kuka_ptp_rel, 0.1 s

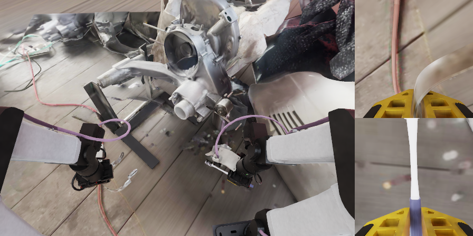R joints -10 96 23 -16 -4 -63, 177 -249 95, 2 7 -100, 80 -60 -2, 10. L joints -9 108 33 -17 0 -20, 212 195 81, -3 0 -100, 19 -98 -1, 6. Camera 50 -2 726, 51 -11 -86, -12 -99 6

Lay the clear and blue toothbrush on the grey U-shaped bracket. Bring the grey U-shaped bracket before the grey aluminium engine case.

R: PTP_REL {A1 0.00, A2 -0.06, A3 -0.02, A4 0.05, A5 0.00, A6 0.00}
R: GRIP(3.5)
L: PTP_REL {A1 -2.41, A2 0.03, A3 0.11, A4 -0.15, A5 0.09, A6 -3.32}
L: GRIP(0.0)
